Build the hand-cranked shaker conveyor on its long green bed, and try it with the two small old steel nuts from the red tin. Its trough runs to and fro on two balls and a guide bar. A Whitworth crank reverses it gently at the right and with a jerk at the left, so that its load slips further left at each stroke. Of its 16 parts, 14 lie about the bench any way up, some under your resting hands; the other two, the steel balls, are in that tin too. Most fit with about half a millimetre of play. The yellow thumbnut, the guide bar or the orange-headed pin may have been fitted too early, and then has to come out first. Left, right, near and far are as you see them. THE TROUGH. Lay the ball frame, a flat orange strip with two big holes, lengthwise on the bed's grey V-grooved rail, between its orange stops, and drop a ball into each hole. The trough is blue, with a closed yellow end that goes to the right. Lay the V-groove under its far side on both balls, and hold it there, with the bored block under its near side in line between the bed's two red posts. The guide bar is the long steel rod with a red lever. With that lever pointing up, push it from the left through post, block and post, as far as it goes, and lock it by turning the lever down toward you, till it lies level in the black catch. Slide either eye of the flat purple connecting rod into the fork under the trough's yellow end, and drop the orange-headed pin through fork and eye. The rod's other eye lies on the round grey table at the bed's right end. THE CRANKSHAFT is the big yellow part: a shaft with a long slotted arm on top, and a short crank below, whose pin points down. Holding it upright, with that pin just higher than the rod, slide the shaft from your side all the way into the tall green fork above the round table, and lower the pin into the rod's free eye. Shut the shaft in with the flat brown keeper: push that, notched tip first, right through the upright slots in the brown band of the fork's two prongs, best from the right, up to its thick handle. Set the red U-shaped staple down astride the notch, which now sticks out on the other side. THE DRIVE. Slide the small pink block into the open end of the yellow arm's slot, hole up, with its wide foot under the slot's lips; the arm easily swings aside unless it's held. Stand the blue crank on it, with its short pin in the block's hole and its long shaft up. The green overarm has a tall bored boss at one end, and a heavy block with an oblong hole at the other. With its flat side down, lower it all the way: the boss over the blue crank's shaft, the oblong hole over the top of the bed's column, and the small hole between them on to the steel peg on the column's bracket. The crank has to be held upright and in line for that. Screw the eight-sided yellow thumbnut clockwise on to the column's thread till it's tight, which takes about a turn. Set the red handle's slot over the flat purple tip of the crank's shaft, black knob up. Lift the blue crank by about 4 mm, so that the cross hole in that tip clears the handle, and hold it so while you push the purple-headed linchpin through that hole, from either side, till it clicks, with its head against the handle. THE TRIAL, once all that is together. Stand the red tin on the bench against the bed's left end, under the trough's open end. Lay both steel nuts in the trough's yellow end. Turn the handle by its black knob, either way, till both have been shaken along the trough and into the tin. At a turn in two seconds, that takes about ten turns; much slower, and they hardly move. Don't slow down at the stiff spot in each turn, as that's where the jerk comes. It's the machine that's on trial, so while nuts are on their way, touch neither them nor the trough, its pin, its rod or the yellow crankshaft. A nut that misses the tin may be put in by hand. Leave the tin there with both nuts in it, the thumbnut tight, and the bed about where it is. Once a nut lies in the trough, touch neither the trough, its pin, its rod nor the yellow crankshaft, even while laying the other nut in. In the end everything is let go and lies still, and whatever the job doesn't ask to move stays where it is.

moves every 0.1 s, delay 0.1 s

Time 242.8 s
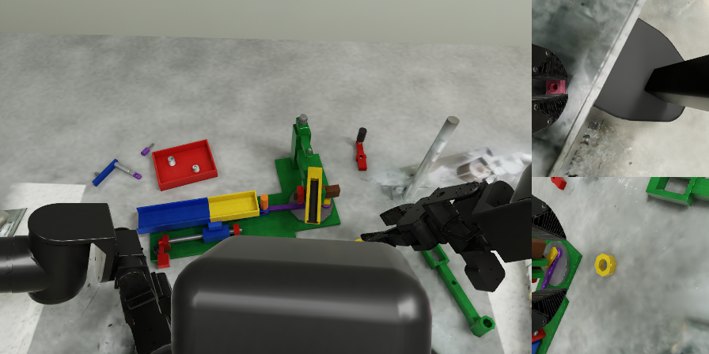C555 R556687350462585537430500428055e637601279 L460709301512597477410501455016e383606285

L499501500500500501492
L499493500
L499484500
L501472502
L502466502
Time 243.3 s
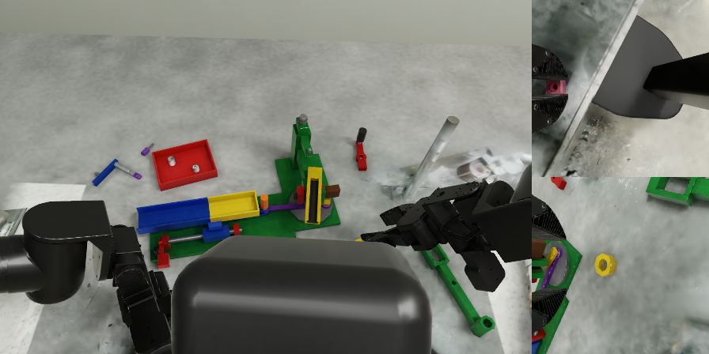C555 R556687350462585537430500428055e637601279 L459703300511596476411499455016e382606283

L502478503
L502492503
L501499501
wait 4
R497499499499500501500e499500501
R489495496498500504500e500499501
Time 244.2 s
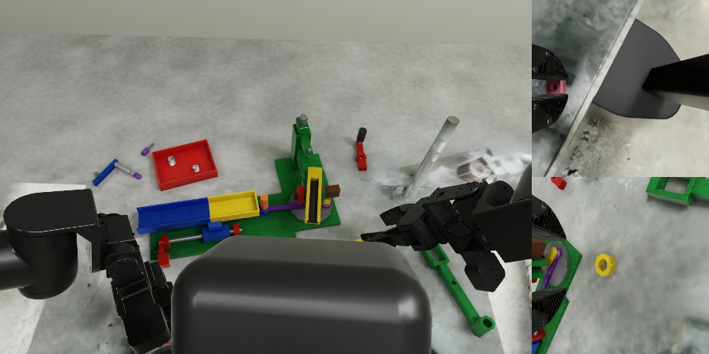C555 R556687350461585537430499428055e637601279 L459698301511597477411500455016e381605280

R478490492497500508500e500499500
R467483488496500513500e501498498
R458475484495501517500e501498497
R454466482493502520500e502498496
R450458481492503523500e502497496
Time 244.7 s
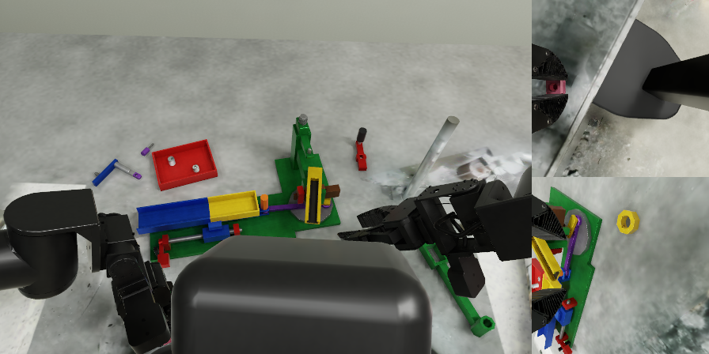C555 R540678345444577532431479430055e637600278 L459698301511597477411500455016e381605280

R449449484492504526500e502497495
R451442486491505528500e502497494
R456435491490507528500e502498494
R463431496489508529500e502498494
R471428502489510529500e502497494
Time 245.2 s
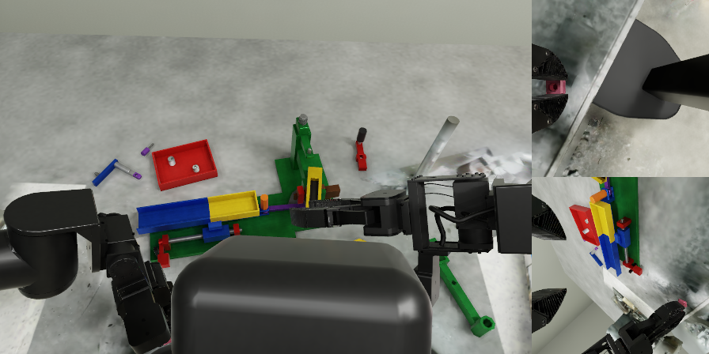C555 R515648338416545529447437444055e638599275 L459698301511597477411500455016e381605280

R481431509488512528500e502497493
R490434514487513528500e502498493
R499442520486515526500e502499493
R508452525486516523500e502499493
R515462527486517521500e502499494
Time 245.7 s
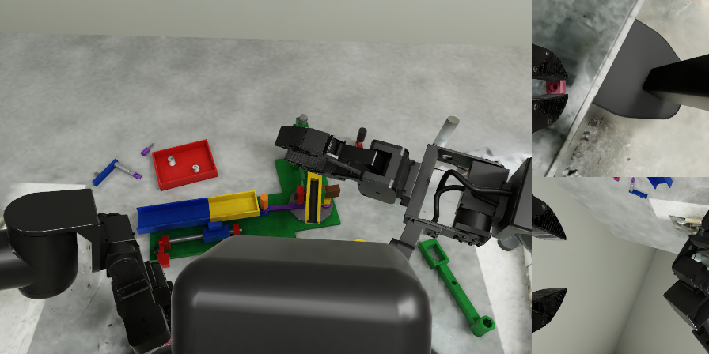C555 R509615346411508545477406473055e639598272 L459698301511597477411500455016e381605280

R521473529486517519500e502499493
R525485527486517516500e502499494
R528496525486517513500e502500494
R528504521486516511500e501500494
R527511517487515509500e501500495
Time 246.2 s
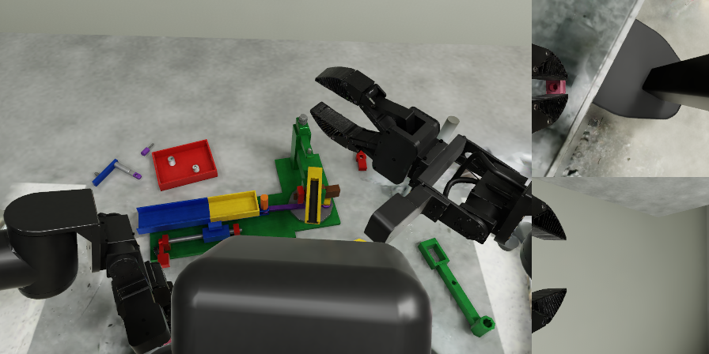C555 R522606361429498571504400502055e639597269 L459698301511597477411500455016e381605280

R526515513488513506500e501500496
R523518509489511504500e501501495
R521516506491510503500e501501497
R516515503493508502500e501501498
R511511501495505501500e500500499
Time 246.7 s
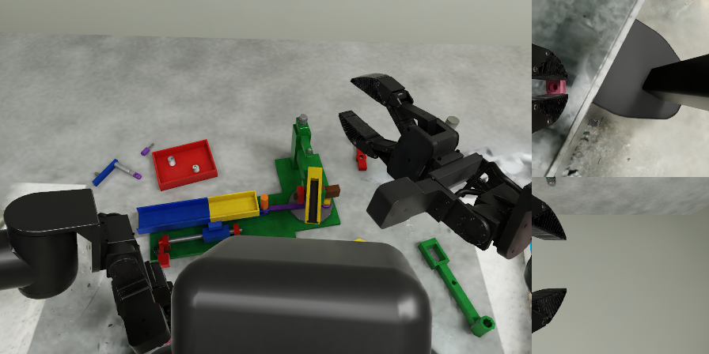C555 R534614366446508584516403519055e640598267 L459698301511597477411500455016e381605280

R506507500497503500500e500500499
R503503501e500500500
hold
hold
hold
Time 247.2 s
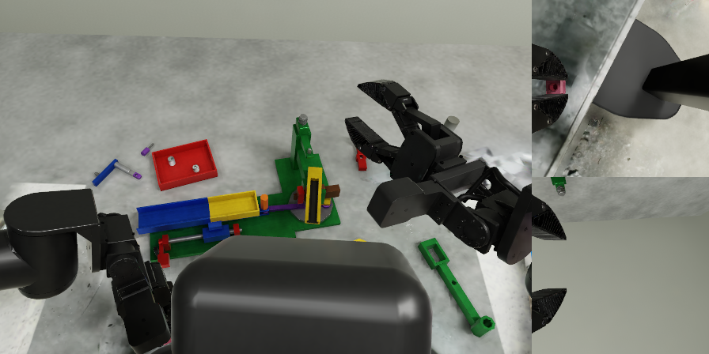C555 R536616366449510585518404522055e640598267 L459698301511597477411500455016e381605280

hold
R503502502499501500500e500501499
R509507506497503501500e500501498
R519516511493506502500e501501497
R529524517490510503500e501502496
R538529520488513504500e501503496
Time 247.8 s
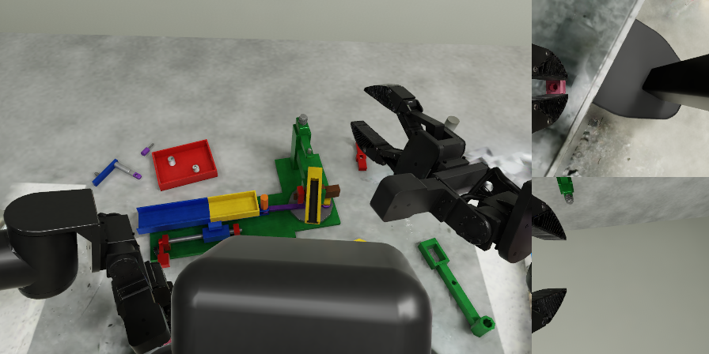C555 R541621369454516587521406528055e640598266 L459698301511597477411500455016e381605280

R544537519486515504500e501503495
R551543516484517505500e501504494
R554550512482518506500e501504493
R557553507480519507500e501504493
R558556499479520507500e501504493
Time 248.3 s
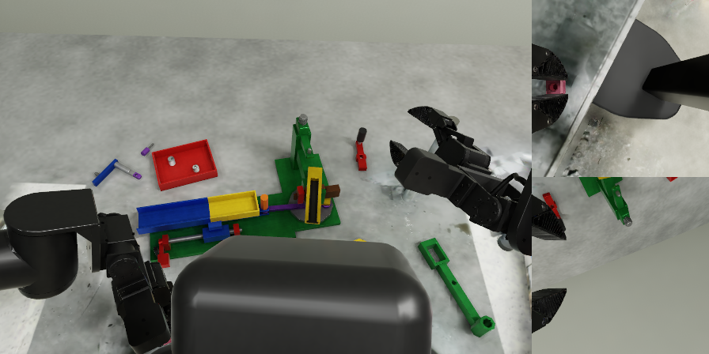C555 R565643375476538589540420545055e640600264 L459698301511597477411500455016e381605280

R557556491479521507500e501505494
R552557483478521507500e501505494
R547556476477520508500e501505495
R540554469477519509500e501507494
R534549464478519509500e501508493
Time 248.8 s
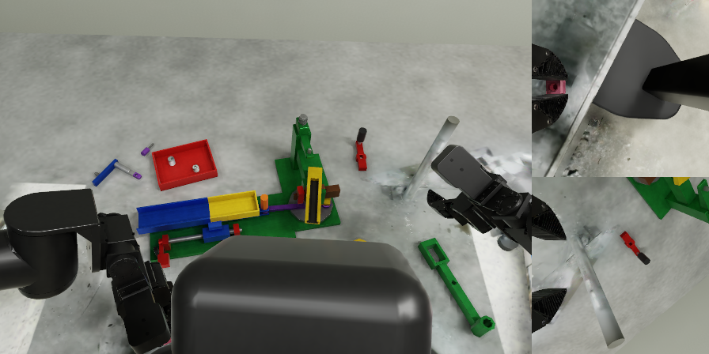C555 R590673365497570571568449552055e641602261 L459698301511597477411500455016e381605280

R526544461479517509500e500508494
R518537461480515509500e500508495
R512531462481514509500e500507496
R507524466484513509500e500507496
R503518470486511508500e500506496
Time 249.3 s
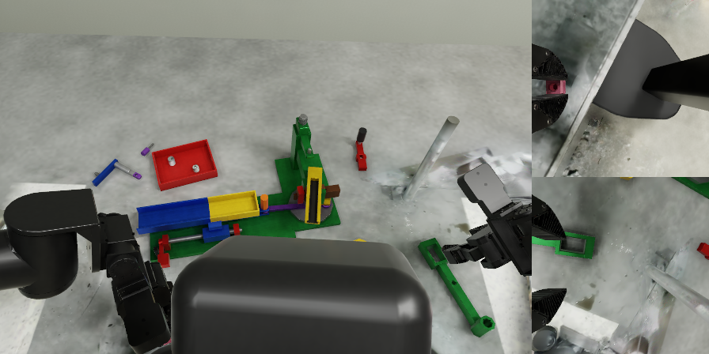C555 R598693344499591541588482544055e641606258 L459698301511597477411500455016e381605280

R500515472487509507500e500505497
R498510479490507506500e500504498
R498506486494505505500e500503498
R499503492496503503500e500502498
R500502495e500501500
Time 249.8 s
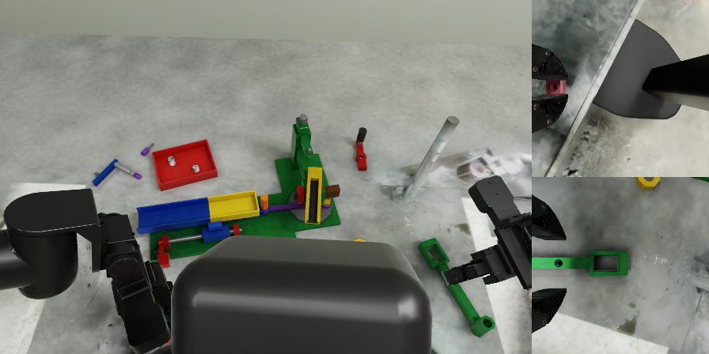C555 R597699333492596525594499534055e641608257 L459698301511597477411500455016e381605280

hold
hold
hold
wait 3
L504495503501492502490
L509490507501485504490
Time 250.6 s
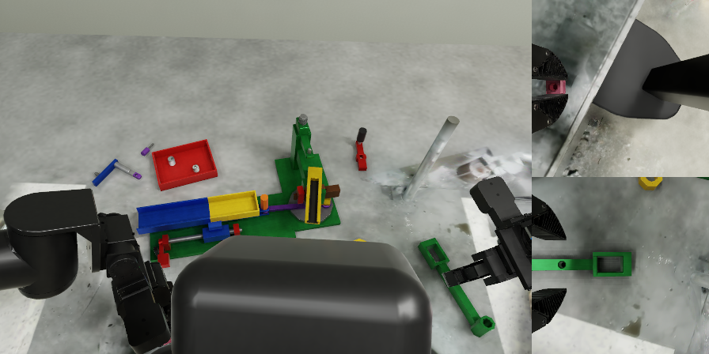C555 R598699332492597524594500533055e641608257 L460698301511597478412499453016e381604281

L515489509501483504490
L517492512502483504490
L518494512502483504490
L519495511502483504490
L519495512502483504490
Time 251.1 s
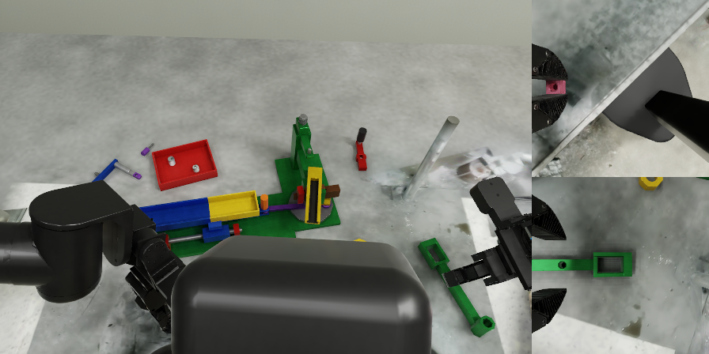C555 R597699332492597524594500533055e641608257 L467694307510598484432495427016e386602292

L519495512502483503490
L520495513502482503490
L520496513502482503490
L521496513502483502490
L520496513502482501490
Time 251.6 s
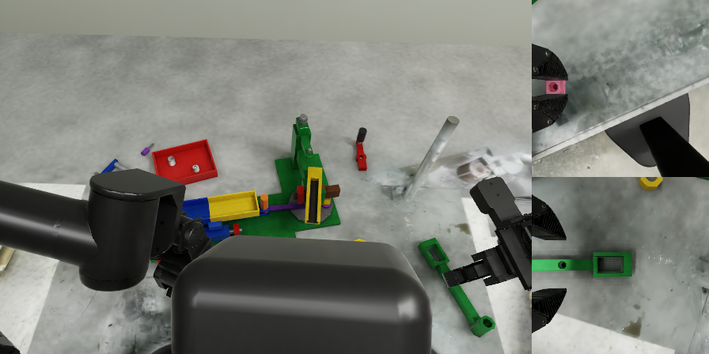C555 R597699332492597524594500533055e641608257 L477691314507599491463495407016e400606310

L521496513502481501490
L521496511501481500490e534487528
L521492517502478501490e535474528
L524488521503474502490e535467526
L527487522503471502490e534459523
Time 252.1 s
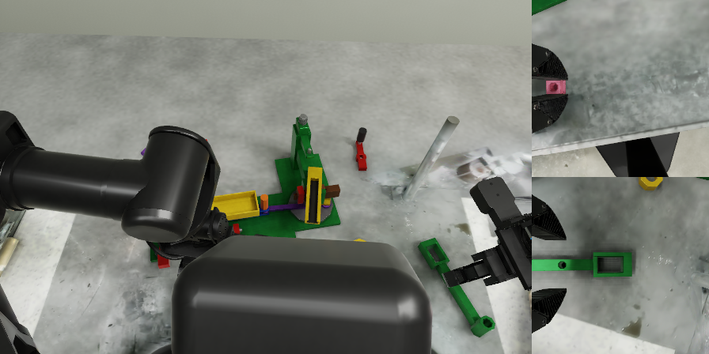C555 R597699332492597524594500533055e641608257 L483692318508600495484496401016e411609319

L526486524504469502490e532454519
L523488527504469503490e528455514
L517492527504471504490e523464509
L512496522504477503490
L513497516503481501490
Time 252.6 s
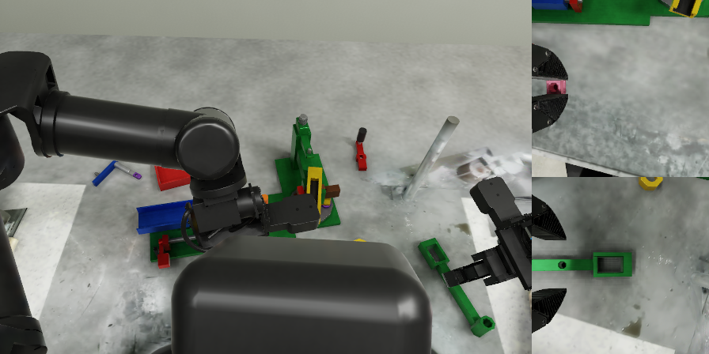C555 R597699332492597524594500533055e641608257 L495687326507600503527501404016e424593325

L515497515503481500490
L515497515503481500490
L515497514502481500490
L516497514502481499490
L516497515503481499490
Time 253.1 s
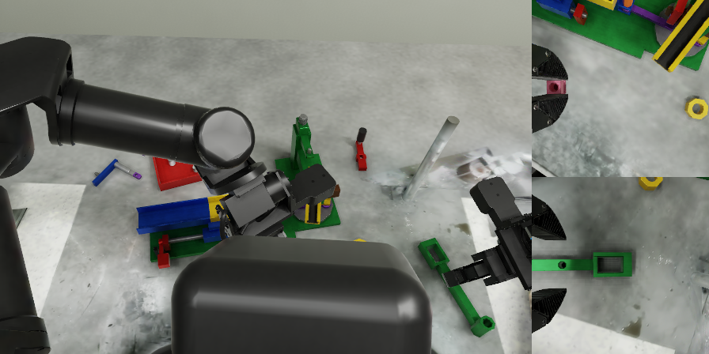C555 R597699332492597524594500533055e641608257 L504685332505599509558505419016e429589327

L515497514503481499490
L516497514503481498490e509496502
L516497514503481498490e509497502
L516497514503481498490
L517497512503482498490
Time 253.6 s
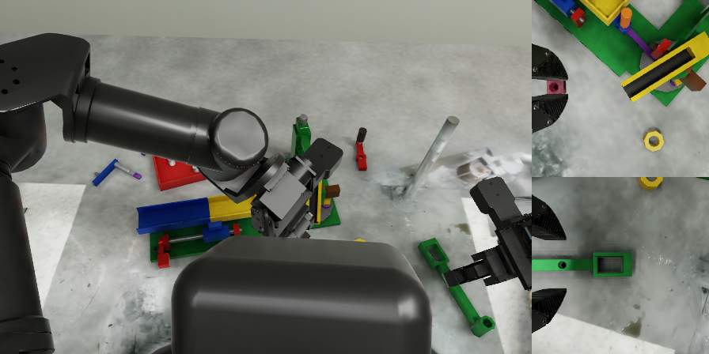C555 R597699332492597524594500533055e641608257 L512683339504599516583506444016e433588328

L518497511502482497490
L519497511502482497490
L511499507501489498490
L510501507501491498490e503514503
L510501510502489498490e503516503
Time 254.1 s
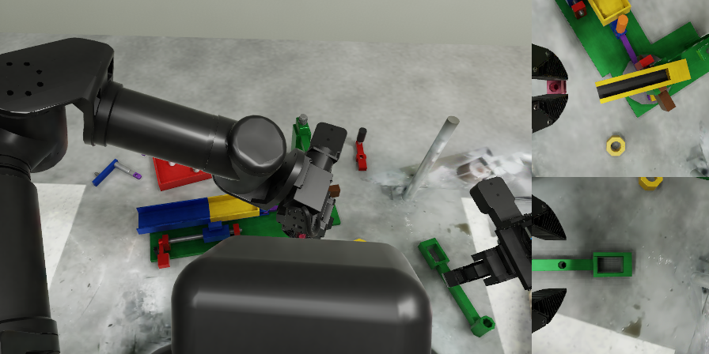C555 R597699332492597524594500533055e641608257 L520681345502598521595504469016e438590329

L511501508502489497490
L507500505501493498490
L504502504500495499490
L504504505500495499490
L504505506501494499490
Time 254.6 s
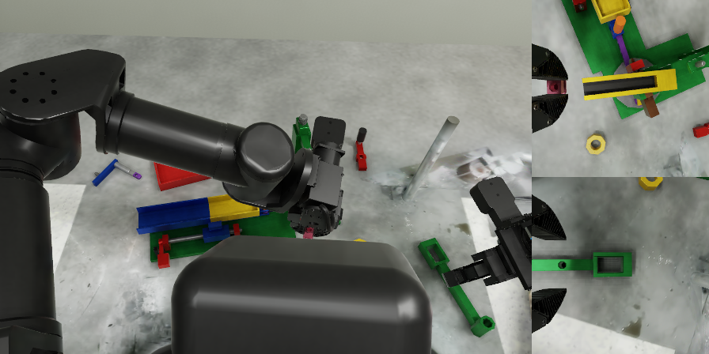C555 R597699332492597524594500533055e641608257 L524681348502597524598502482016e440595330

L503505506501494499490
L503505506501495499490e501512501
L502504506501496499490e500512501
L502503502
hold
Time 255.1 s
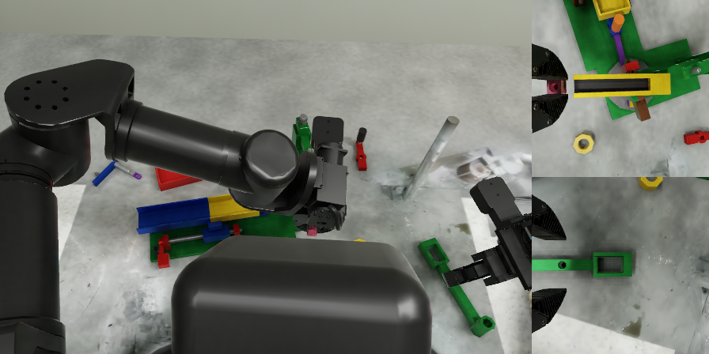C555 R597699332492597524594500533055e641608257 L525683350502597526600500490016e441598331

hold
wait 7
L500500503499500500490
L500499505498499500490
L500499506
L501500506
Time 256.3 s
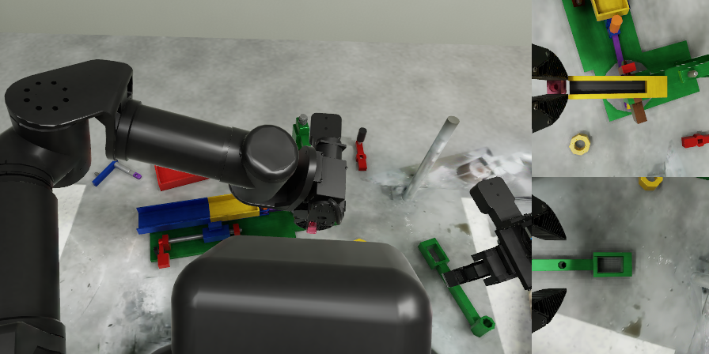C555 R597699332492597524594500533055e641608257 L525683352502597525600500492016e441599331

L502500505
L502500505
L502500507
L501499510
L500500500500500500490
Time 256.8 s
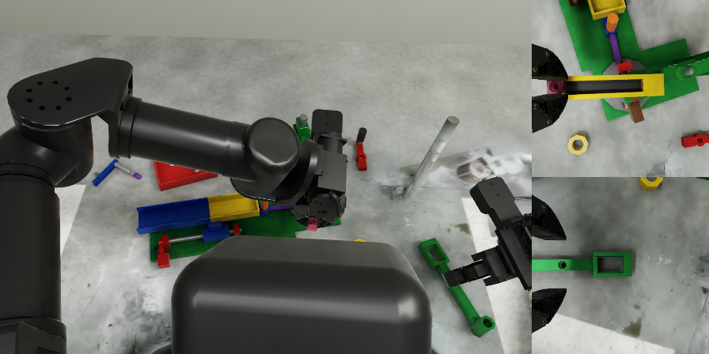C555 R597699332492597524594500533055e641608257 L526683353502597523600500490016e442599331

L500500500
hold
hold
hold
L500500498
L500500495
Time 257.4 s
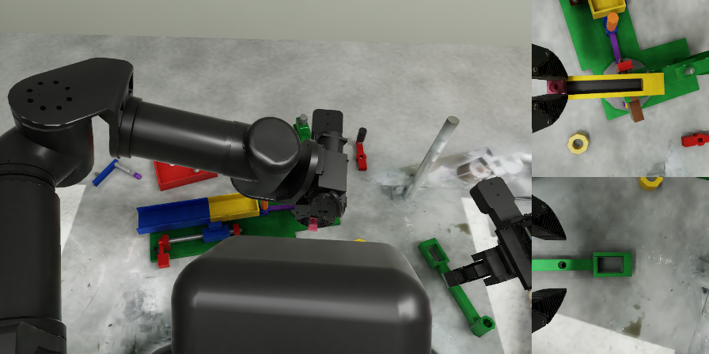C555 R597699332492597524594500533055e641608257 L526683353502597523600500491016e442599331

L500500493500499500490
L501500492500498500490
L501500494
L501500495
L501500497
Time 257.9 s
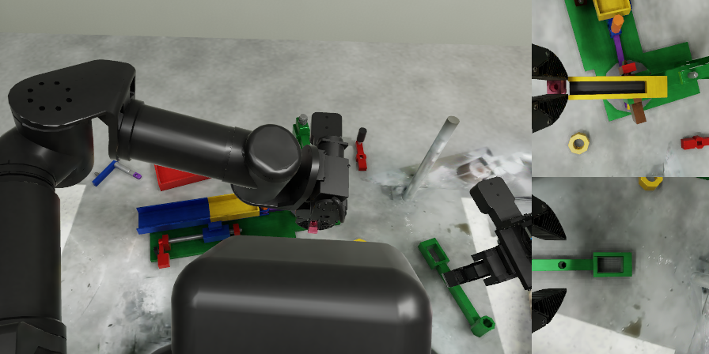C555 R597699332492597524594500533055e641608257 L526683352501597524600500494016e442599331

L501500497
L501500498
L501500498
L501500498
L501500498
L501500498
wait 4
L500501502
L500501504499499500490
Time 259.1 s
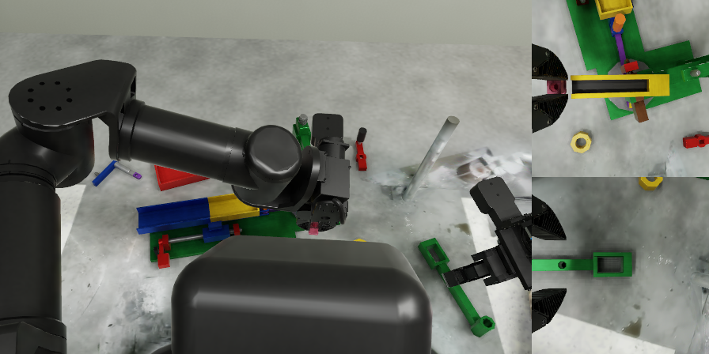C555 R597699332492597524594500533055e641608257 L526683351501597524600500493016e442599331

L500500507
L501500508
L501500507
L500500507
L500500507e500506500
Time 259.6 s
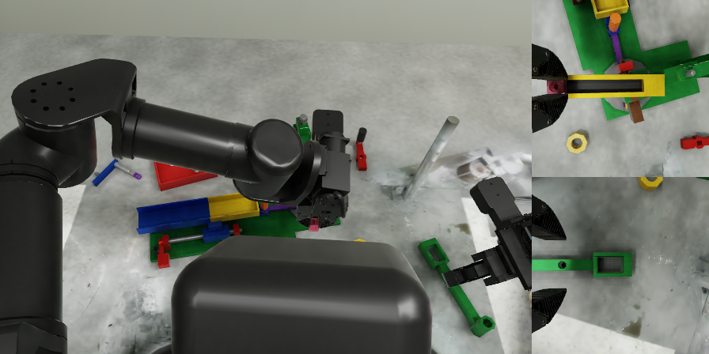C555 R597699332492597524594500533055e641608257 L526683353501597523600500494016e443599331

L500500507e500507500
L500500507
L499500509
L499500509
L500500507
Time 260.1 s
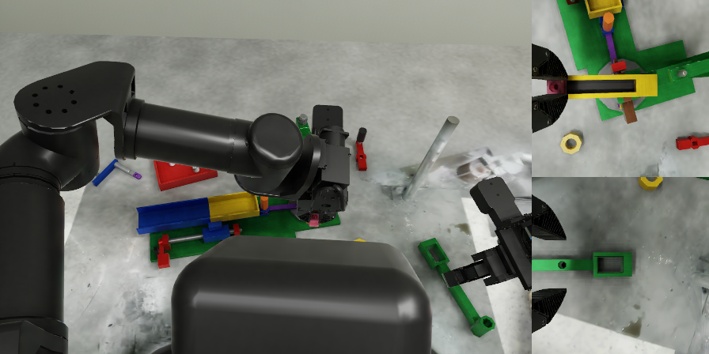C555 R597699332492597524594500533055e641608257 L526683356501597523600500494016e443601331

L501500507
L501500507
L500500507
L500500507
L500500505
